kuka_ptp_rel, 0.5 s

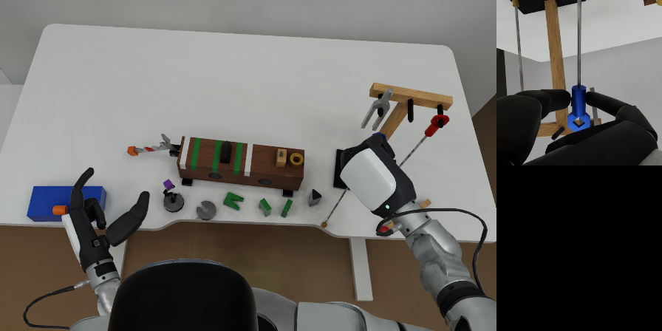R joints 35 -83 9 -9 -77 23 -40, 330 -298 216, 84 -29 -45, 38 92 11, 16, tips -11 96 189, -10 127 191, -17 98 120, -37 101 116, -58 102 120. L joints 33 13 -1 -5 2 -21 26, 309 198 136, 92 -39 0, 39 91 15, 102, tips -6 42 204, -4 162 209, 5 92 125, 26 97 121, 46 101 126. Camera -22 -13 868, 45 -7 -89, -5 -100 5

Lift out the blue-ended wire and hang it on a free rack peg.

R: PTP_REL {A1 -9.47, A2 10.56, A3 5.05, A4 17.66, A5 -15.27, A6 11.46, A7 -8.65}
R: GRIP(0.0)
